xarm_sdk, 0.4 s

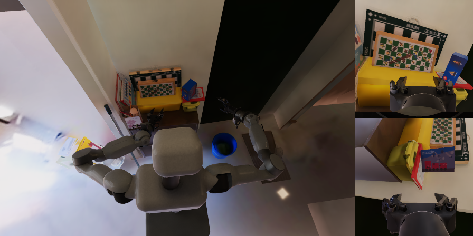R 623 -394 195, 77 54 -35, 28 20 94, 88. L 584 60 233, 91 -34 -24, -27 -92 29, 73. Camera -163 -29 1449, 48 -3 -88, -9 -100 -1
right.set_servo_cartesian([622.8, -393.7, 194.8, 110.3, 0.0, 124.9])
right.set_gripper_position(841)
left.set_servo_cartesian([584.2, 60.3, 232.9, 129.8, -68.2, 31.9])
left.set_gripper_position(692)

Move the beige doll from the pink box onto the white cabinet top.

right.set_servo_cartesian([622.7, -393.9, 194.7, 110.4, 0.0, 124.9])
right.set_gripper_position(846)
left.set_servo_cartesian([558.6, 115.3, 239.4, 132.2, -61.9, 37.2])
left.set_gripper_position(681)
